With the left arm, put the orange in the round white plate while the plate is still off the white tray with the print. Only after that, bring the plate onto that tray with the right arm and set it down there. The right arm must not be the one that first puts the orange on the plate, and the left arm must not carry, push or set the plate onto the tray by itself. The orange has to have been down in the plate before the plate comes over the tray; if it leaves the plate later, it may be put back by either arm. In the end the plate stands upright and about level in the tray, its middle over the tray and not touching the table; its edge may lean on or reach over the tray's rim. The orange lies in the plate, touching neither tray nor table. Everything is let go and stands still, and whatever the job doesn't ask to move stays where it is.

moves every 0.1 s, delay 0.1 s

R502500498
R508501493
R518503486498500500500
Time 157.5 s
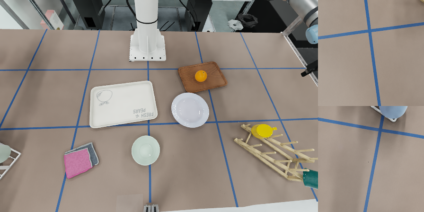C565 R288627341497600499403497476088 L694623351498600502400498510087

R531505477496500500500
R546507468495501500500
R561509461493501499500
R577511456492501498500
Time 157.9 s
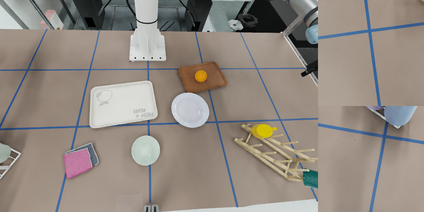C565 R295629336497600496403496477088 L694623351498600502400498510087

R594514454491501496500
R610516455491501493500
R625518458491502490500
R601514470493502491500
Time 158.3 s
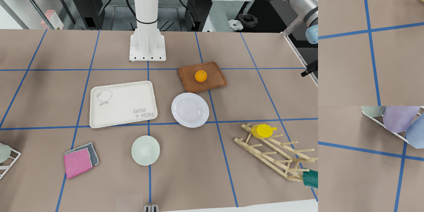C565 R318632325500599488402498478088 L694623351498600502400498510087

R610515476494502489500
R620515484495503487500
R638516491495503484500
R613513495497502486500
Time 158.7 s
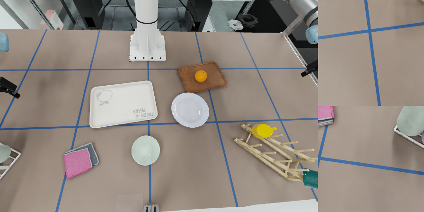C565 R345636318509598483402506480088 L694623351498600502400498510087

R622512504498503484500
R629511513499503481500
R603508513500503485500
R613507521501503482500
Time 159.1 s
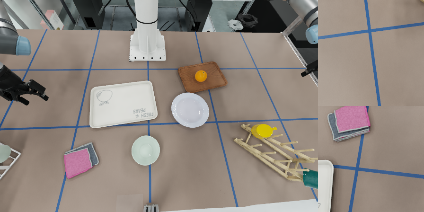C565 R375639319522596481403519482088 L694623351498600502400498510087

R618505529503503480500
R626503538505504478500
R600501533505503482500
R597500538507503482500
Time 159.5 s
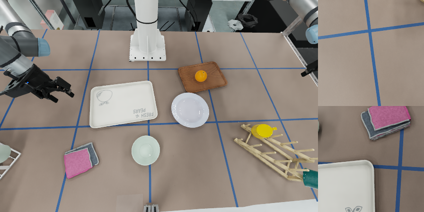C565 R402640325537591482407534485088 L694623351498600502400498510087

R592498541508503483500
R589496543509503483500
R583495543509503484500
R569494538508502486500
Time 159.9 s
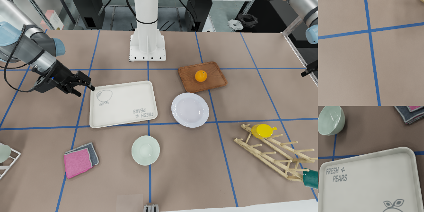C565 R426639336550586487414549491088 L694623351498600502400498510087

R551495530506502490500
R533497520504501493500
R519498512502500496500
R511499506
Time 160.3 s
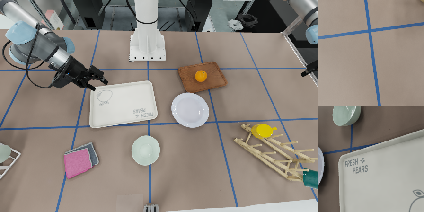C565 R435638341556582490417555494088 L694623351498600502400498510087

R506499503
R503500501
R502500501
hold
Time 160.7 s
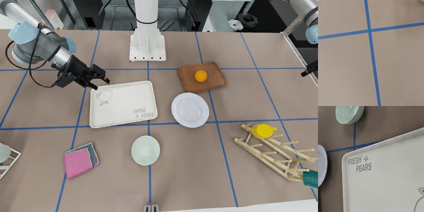C565 R436638342556582490417556494088 L694623351498600502400498510087

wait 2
R504502498500501500500
R516507494499504499500
R534516488498507497500
R557524482496511495500
R580531479495515492500
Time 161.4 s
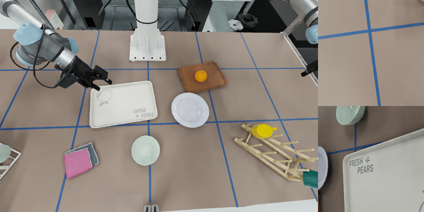C565 R441641340557581487418557496088 L694623351498600502400498510087

R602535480494519489500
R620535485495523485500
R598526491496518487500
R606522498497520485500
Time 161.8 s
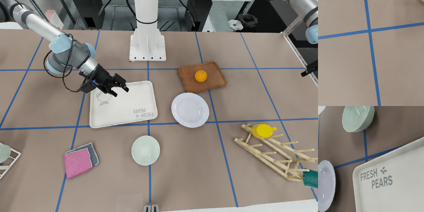C565 R469650335562574472425566507088 L694623351498600502400498510087

R612518507498522482500
R622514516499524479500
R626508525500526477500
R620503532501525476500
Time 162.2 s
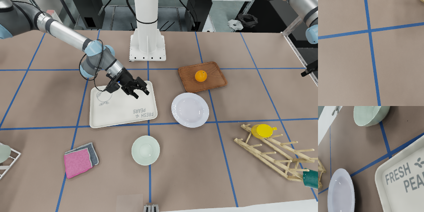C565 R493653336566564461436575517088 L694623351498600502400498510087

R606498535502523478500
R587495534502519481500
R563494528502514485500
R540495519502509490500
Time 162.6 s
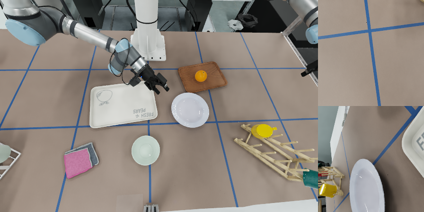C565 R518653344568553449455585528088 L694623351498600502400498510087

R523497511501505494500
R512498506501503497500
R505499503
R502499501
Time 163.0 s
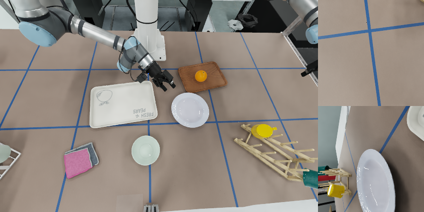C565 R523652347568550447460587531088 L694623351498600502400498510087

hold
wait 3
L495501499
L482505495501500499500
L460511489503501497500
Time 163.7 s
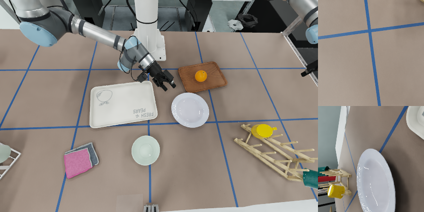C565 R523652347568550447461586531088 L694623351498600502400498510087

L433519484505502496500
L404527482506502494500
L377535485506503494500
L398529490505502495500
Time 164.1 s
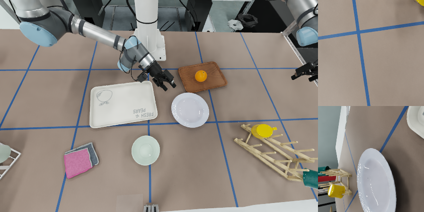C565 R523652347568550447461586531088 L677628348502600506401501511087

L380534498505503495500
L364537510504503496500
L388530511503502497500
L370534523503502498500
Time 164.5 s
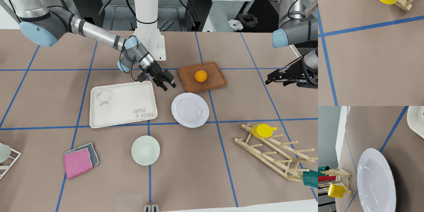C565 R523652347568550447461586531088 L648637348506599510401505513087

L403524520
L385527533503502500500
L371528547503501501500
L394522542502501501500
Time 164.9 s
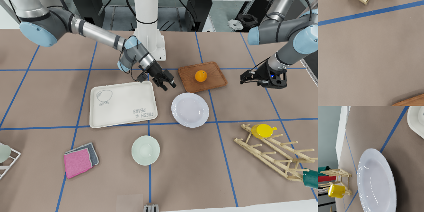C565 R523652347568550447461587531088 L621644354507599512401505514087

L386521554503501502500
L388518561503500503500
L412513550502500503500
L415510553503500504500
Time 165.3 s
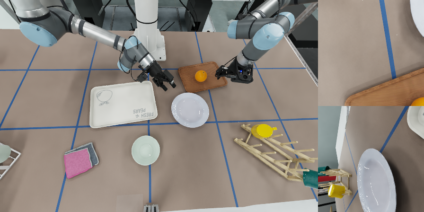C565 R523652347568550447461587531088 L594649367506599515401504515087

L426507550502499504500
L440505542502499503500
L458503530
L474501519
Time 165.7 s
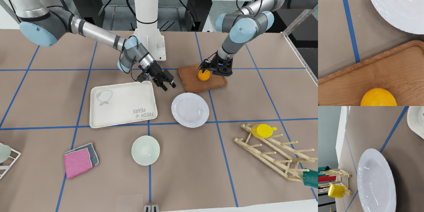C565 R523652347568550447461587531088 L578651378503599517401501514087

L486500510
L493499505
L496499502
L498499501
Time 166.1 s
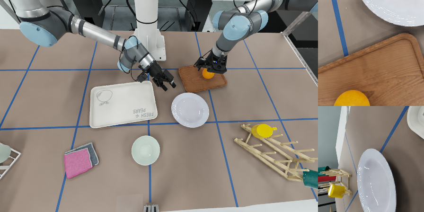C565 R523652347568550447461587531088 L575651381503598517401500514087

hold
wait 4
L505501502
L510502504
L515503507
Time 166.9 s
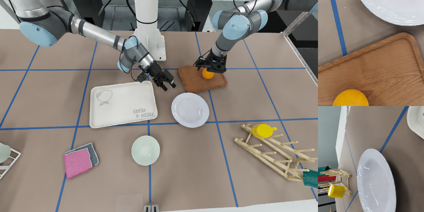C565 R523652347568550447461587531088 L575651381502599517401500514087

L518504509
L520504510
L520504510
L521504510
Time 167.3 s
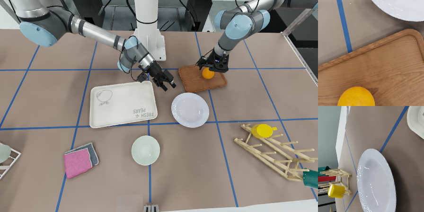C565 R523652347568550447461586531088 L580652383502599517401500514087

L521504510
L520506510
L520508511
L517511510
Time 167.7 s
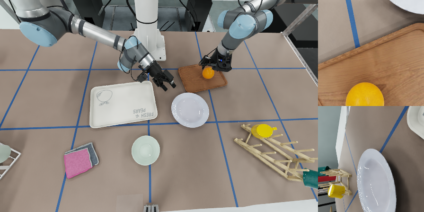C565 R523652347568550447461586531088 L584653385502599517401500514087

L515514510
L512517508500501500500
L510520507
L507522506
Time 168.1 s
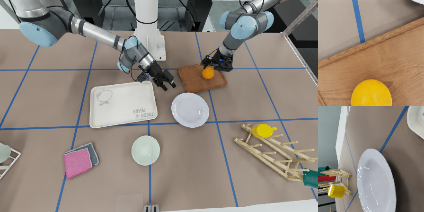C565 R523652347568550447461586531088 L587656387502599517401500514087

L505523505
L504524505
L503524505
L503524505
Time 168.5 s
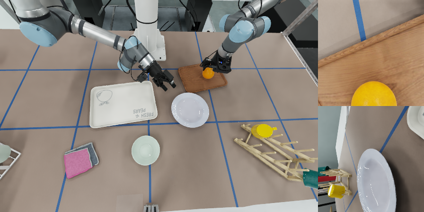C565 R523652347568550447461586531088 L588661388502599517401500515087

L502524505
L502523505
L502523504
L502521504
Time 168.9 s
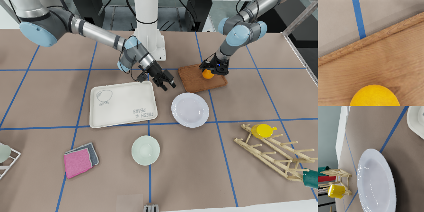C565 R523652347568550447461586531088 L588666389502599517401500515087

L501519503
L501514502500500500460
L501510501500500500460
L501506501500500500460
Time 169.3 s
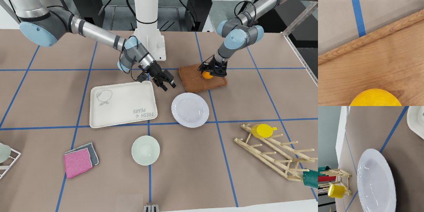C565 R523652347568550447461586531088 L588670390502599517401500515082

L501504501
L501502500500500500460
L501502500500500500460
L501496500500500500460
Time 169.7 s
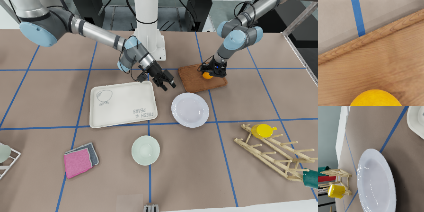C565 R523652347568550447461586531088 L588671390502599517401500515071

L501490500500500500460
L500484500
L500479499
L499477498
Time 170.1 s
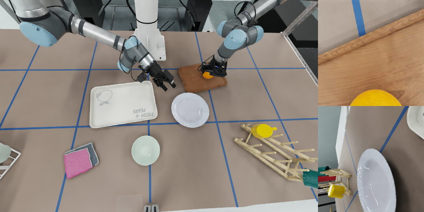C565 R523652347568550447461586531088 L588669390502599517401500515071

L499476498
L499476497
L498476496
L498476495
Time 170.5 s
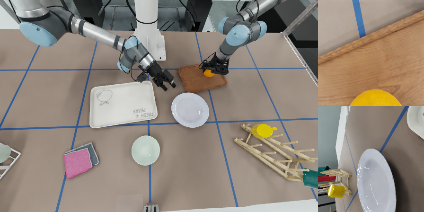C565 R523652347568550447461586531088 L588664389502599517401500515071

L497477494
L496477492
L495477491
L494477490
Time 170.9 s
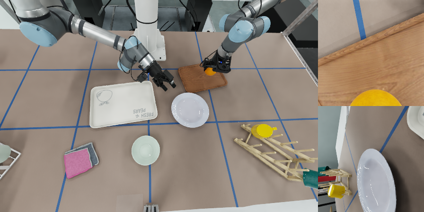C565 R523652347568550447461586531088 L587658388503599517401500515071

L494478490
L493478489
L493479489
L494484491
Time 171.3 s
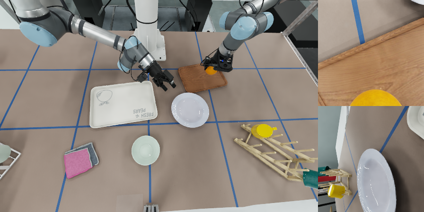C565 R523652347568550447461586531088 L586653385503599517401500515071

L496488494
L497492496
L498495498
L499497499
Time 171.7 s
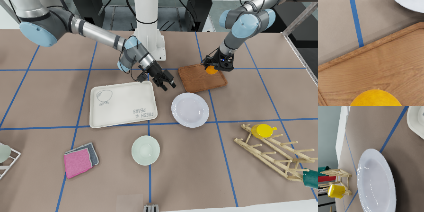C565 R523652347568550447461586531088 L585651384503599517401500515071

L499497499
L499498499
hold
hold
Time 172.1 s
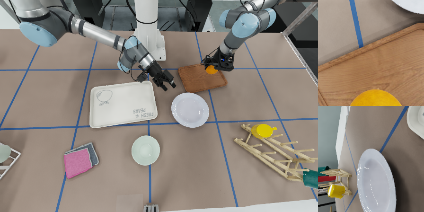C565 R523652347568550447461586531088 L585651384502599517401500515071

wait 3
L496503493
L485508472498498500490
L469514441495496500490
L451517407492494500490
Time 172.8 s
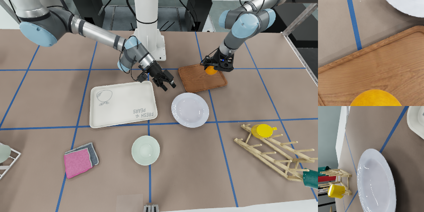C565 R523652347568550447461586531088 L582651380502599516401500515071

L435513378489492500490
L445508397491493500490
L438498386490492500490
L436488384490492500490
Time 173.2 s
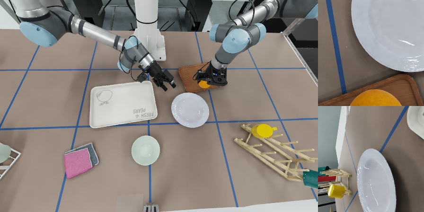C565 R523652347568550447461586531088 L568655355501600508400500509071

L449488409492494500490
L450482413493494500490
L461483432494496500490
L473487452496497500490
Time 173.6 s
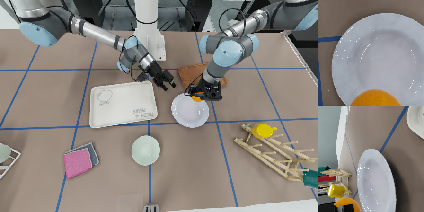C565 R523652347568550447461586531088 L555651333500600502400500504071

L483491469497498500490
L492495483
L497498491
L499500495
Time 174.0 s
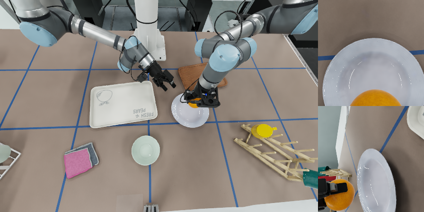C565 R523652347568550447461586531088 L551649325500600499400500502071

L500500497
hold
hold
hold
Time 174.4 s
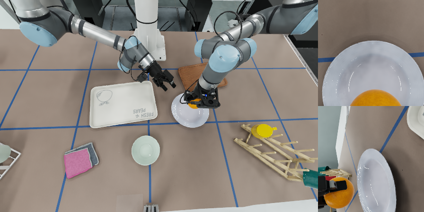C565 R523652347568550447461586531088 L551649325500600499400500502071

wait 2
L500506501
L501511501
L501516501
L501521502
L501523502
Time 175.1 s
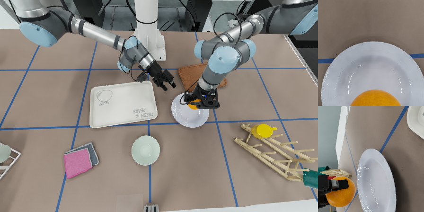C565 R523652347568550447461586531088 L551651324500600499400500502071

L501524502
L501524502
L501524502
R502506499500500500460 L501524502
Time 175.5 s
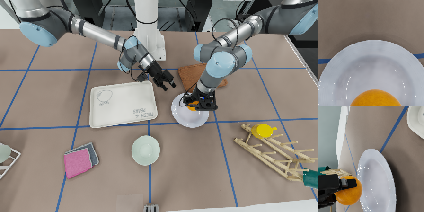C565 R523652347568550447461586531088 L551657324500600499400500502071

R504511497500500500460 L501524502
R506516496500500500460 L501524502
R507519495 L501524502
R507520494500500500460 L501524502
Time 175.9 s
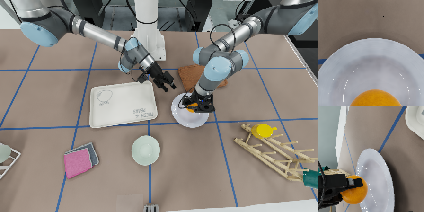C565 R524655346568550447461587531064 L551662324500600499400500502071

R507521494499500500467 L501524502
R508521493499500500482 L501522502
R509520492499500500482 L501519502
R510519491500500500486 L500514502501500500516
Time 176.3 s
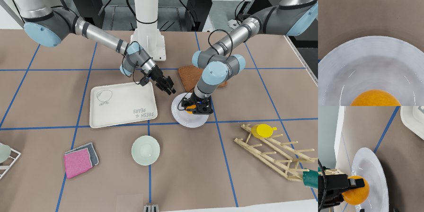C565 R526660345568550447461587531036 L551667324500600499400500502071

R511519491500500500495 L500510502501500500516
R512517489 L500506502501500500516
R513516488 L499503502500500500516
R514514487 L498497502500500500516
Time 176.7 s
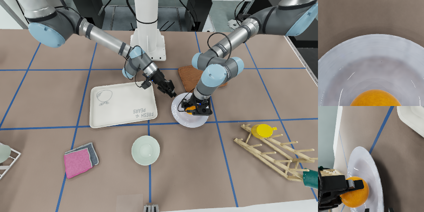C565 R529665343568550447461587531030 L552669324500600499400500502084

R515513487 L498492502
R515511486 L499486501
R516510486 L499482501
R515509487 L500479500
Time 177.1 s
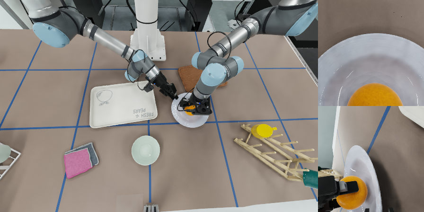C565 R532668340568550447461587531030 L551667325500600499400500502087

R513507488 L501477500
R510505491500500500470 L501477501
R506503493500500500470 L501476501
R504501495500500500470 L501477501
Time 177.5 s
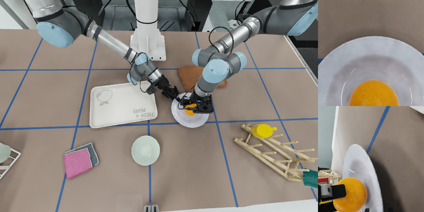C565 R535670338568550447460587531026 L551661325500600499400500502087

R502500496 L501477501
R501500497500500500478 L502477500
R500500498500500500492 L502476500
R499497499500500500492 L501476500
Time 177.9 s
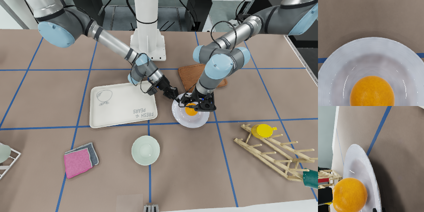C565 R536669337568550447461587531008 L551657325500600499400500502087

R499492499500500500492 L501476500
R499488500 L500476501
R498485500499500499492 L500476500
R498484501497500497493 L500476500
